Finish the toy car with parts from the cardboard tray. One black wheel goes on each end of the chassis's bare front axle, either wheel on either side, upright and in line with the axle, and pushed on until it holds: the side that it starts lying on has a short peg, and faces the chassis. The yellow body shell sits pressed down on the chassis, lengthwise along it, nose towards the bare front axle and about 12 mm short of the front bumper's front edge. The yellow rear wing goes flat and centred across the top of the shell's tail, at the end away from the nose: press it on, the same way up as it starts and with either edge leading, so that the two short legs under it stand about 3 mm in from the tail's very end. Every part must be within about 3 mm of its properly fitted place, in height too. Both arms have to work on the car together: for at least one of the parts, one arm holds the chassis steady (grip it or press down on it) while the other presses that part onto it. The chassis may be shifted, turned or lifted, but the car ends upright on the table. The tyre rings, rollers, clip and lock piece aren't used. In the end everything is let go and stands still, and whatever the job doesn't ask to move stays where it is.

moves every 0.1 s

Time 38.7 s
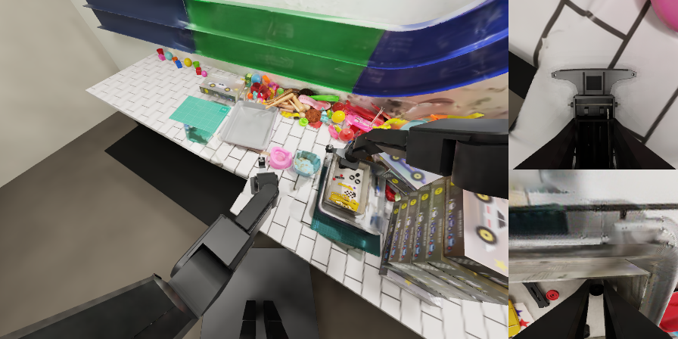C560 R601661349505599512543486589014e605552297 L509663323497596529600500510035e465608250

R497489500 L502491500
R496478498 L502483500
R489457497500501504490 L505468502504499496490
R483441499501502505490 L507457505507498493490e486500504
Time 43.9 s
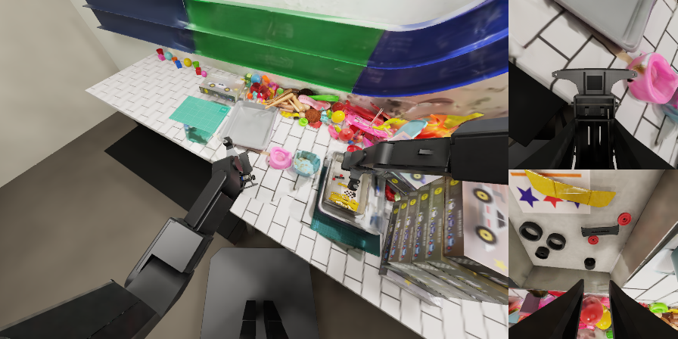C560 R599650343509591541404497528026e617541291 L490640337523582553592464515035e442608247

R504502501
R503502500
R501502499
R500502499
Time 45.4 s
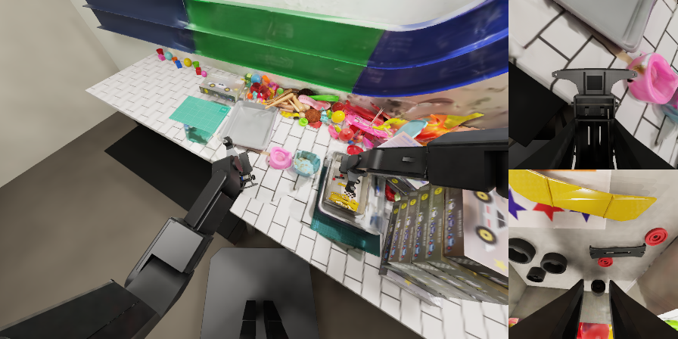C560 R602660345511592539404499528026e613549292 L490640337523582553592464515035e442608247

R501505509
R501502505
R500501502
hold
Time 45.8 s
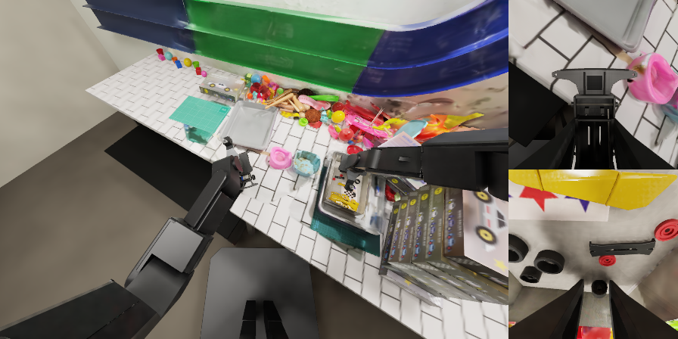C560 R603661347511591539404499528026e612550292 L490640337523582553592464515035e442608247

R498500501
R498500501
R498500501
R498500501
R498500501
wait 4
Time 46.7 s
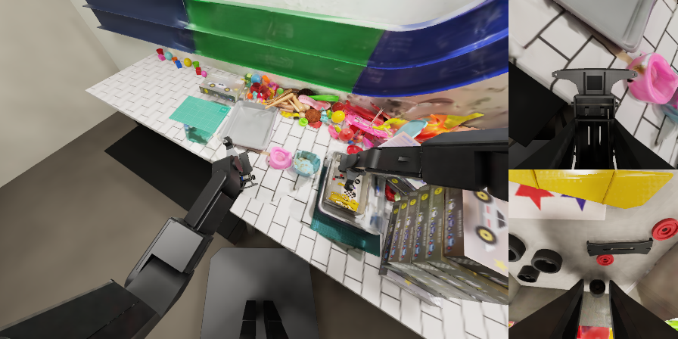C560 R602661347511591540404499528026e612550293 L490640337523582553592464515035e442608247

R500501500499500499473
R500501500499500499473
R499500500500500500487
R500500500500500500488
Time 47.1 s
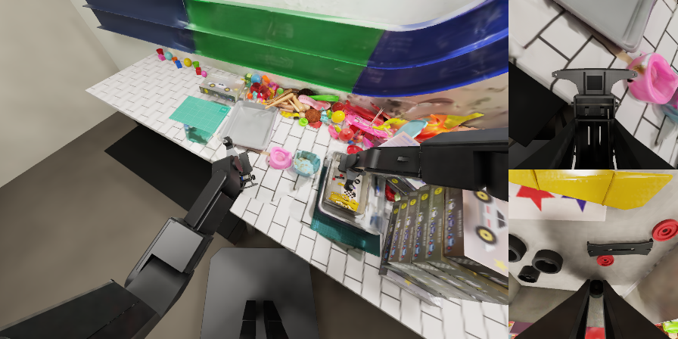C560 R602661347512591539404500528013e612550293 L490640337523582553592464515035e442608247

R500500500500500500488
R500491500
R500483500
R496464500
R497448500500500502490
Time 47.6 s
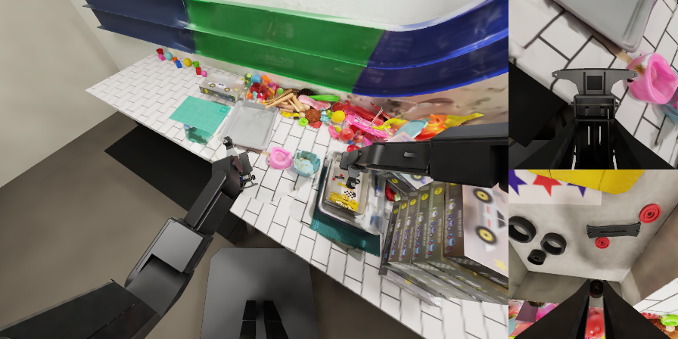C560 R602653347513591539404501529013e614545292 L490640337523582553592464515035e442608247

R486450493497502505490
R474463485493505507490
R455482475489508511490
R444491472487510514490e499502500
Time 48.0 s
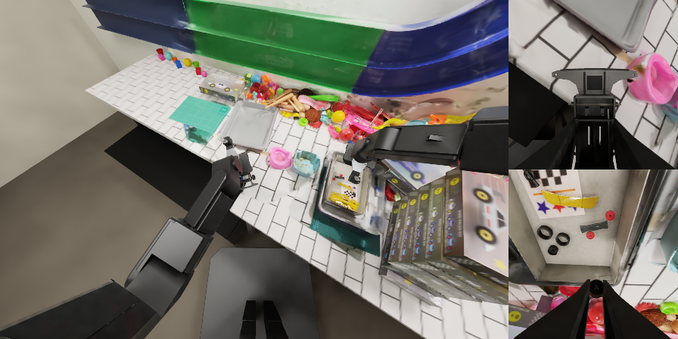C560 R595641340509596526409497542013e619537291 L490640337523582553592464515035e442608247

R440494473487511514490
R438498470486512515490
R440501467485511514490
R443499469485512513490
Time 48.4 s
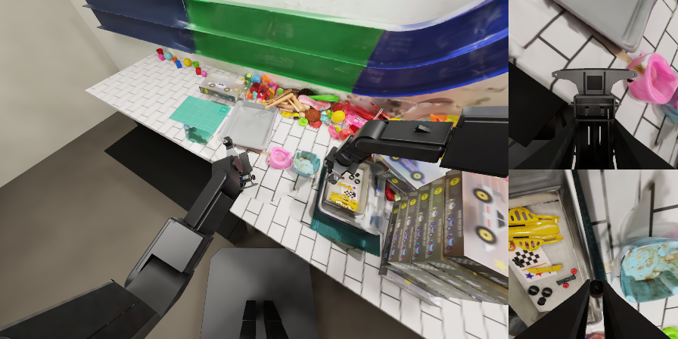C560 R572641329493600504421492561013e616542292 L490640337523582553592464515035e442608247

R443499471486512513490
R444499471486512514490
R447500470485513513490
R450500472485514512490e490522499
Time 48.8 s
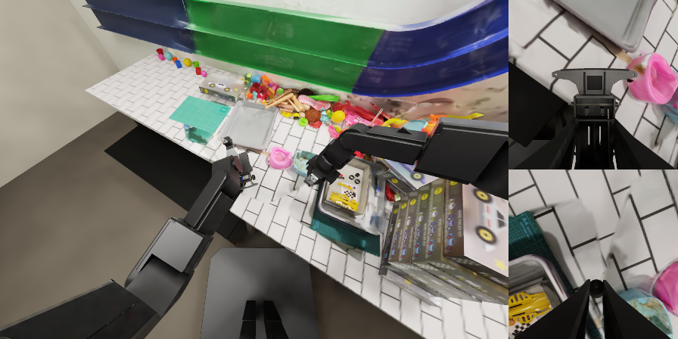C560 R549640316473595486436493576013e613551291 L490640337523582553592464515035e442608247

R454503475486514511490e489521499
R461506478488513510490
R472515483490510507490
R483523488493506504490
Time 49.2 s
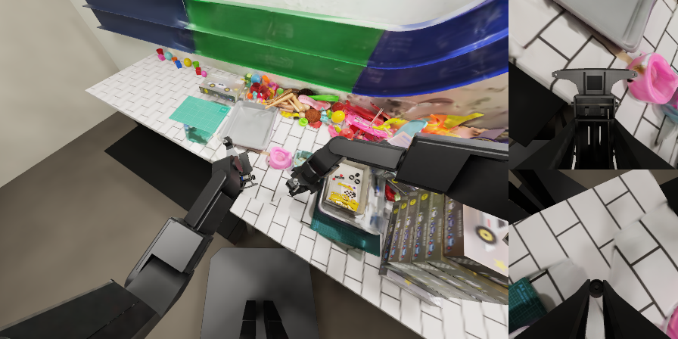C560 R534644307458588476449498586013e608559291 L490640337523582553592464515035e442608247

R493529496497504502490
R500533499
R504528499
R504521498
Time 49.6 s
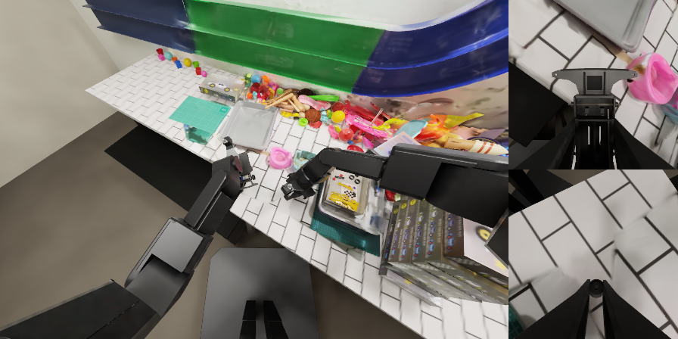C560 R532653307455586477451498587013e604565291 L490640337523582553592464515035e442608247

R504511499
R504505499
R503503498
R503502498
R503503498
R503502498
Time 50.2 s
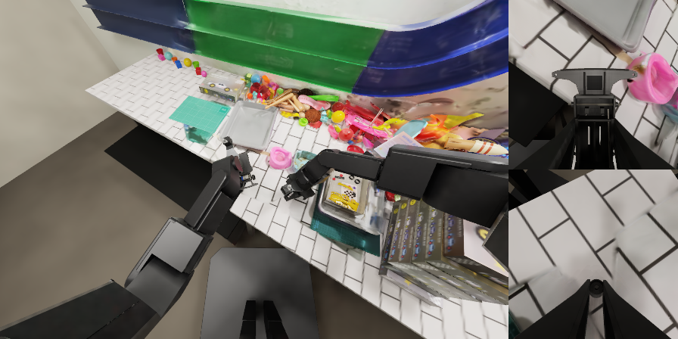C560 R532655307456587476451499587013e603565291 L490640337523582553592464515035e442608247

R503502498
R502502499
R502501499
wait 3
R500502499
R500504500
R500508500
R501512501
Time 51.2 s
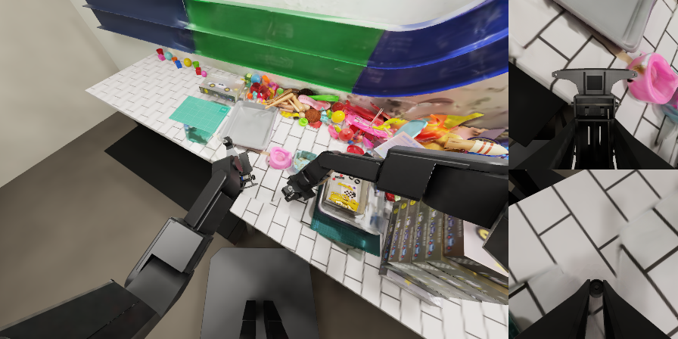C560 R533657307456587476451499587013e602566291 L490640337523582553592464515035e442608247

R498513500
R497513499
R499510500
R499507500
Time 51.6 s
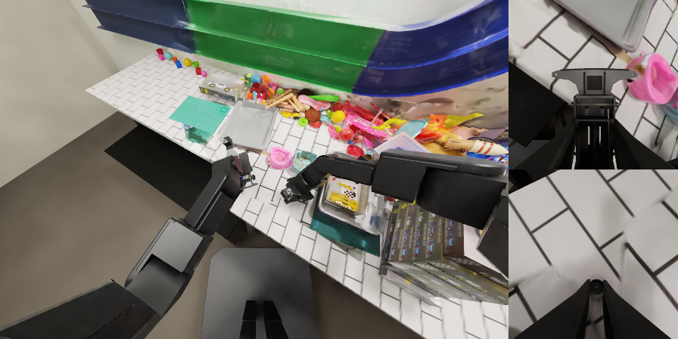C560 R533661307456587476451499587013e600568291 L490640337523582553592464515035e442608247

R499503501
R498501501
R498501501500499500518
R498501501500499500518
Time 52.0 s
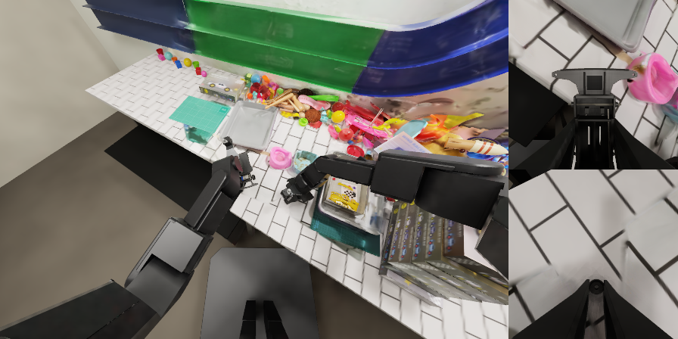C560 R533662307456587476451500587021e600568291 L490640337523582553592464515035e442608247

R498500501500500500515
hold
hold
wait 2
R500494502
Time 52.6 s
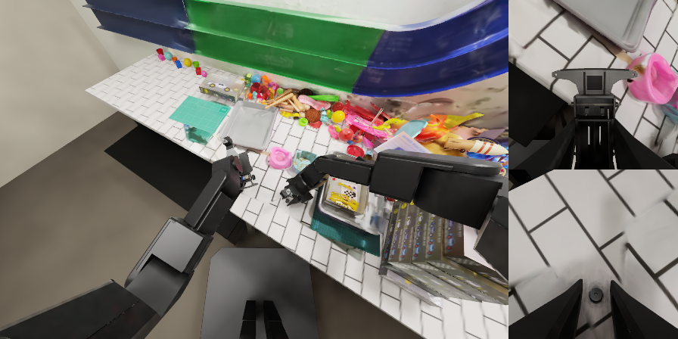C560 R533662307457587476451500587029e600568291 L490640337523582553592464515035e442608247

R500490501
R498478500
R497466502
R497468505502499502500
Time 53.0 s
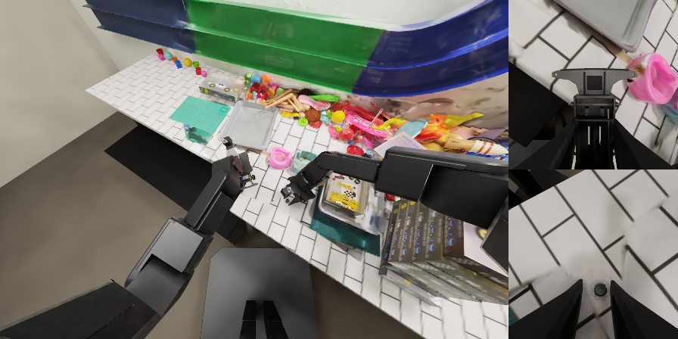C560 R533656306458587475452502588029e602566291 L490640337523582553592464515035e442608247

R496476504502499502500
R496487499
R498492499
R499494501
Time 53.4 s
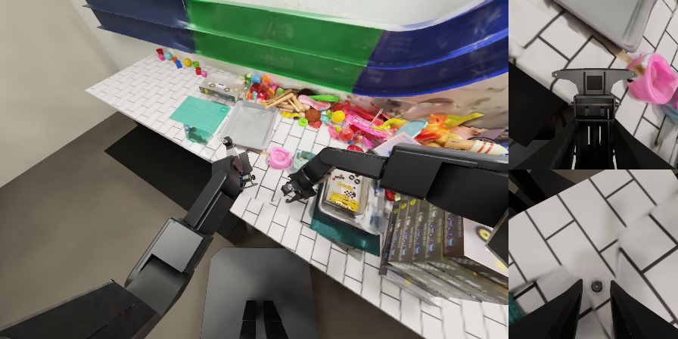C560 R533653306457587475451501587029e604564291 L490640337523582553592464515035e442608247

R499494501
R498494501
R499496501
R499498501
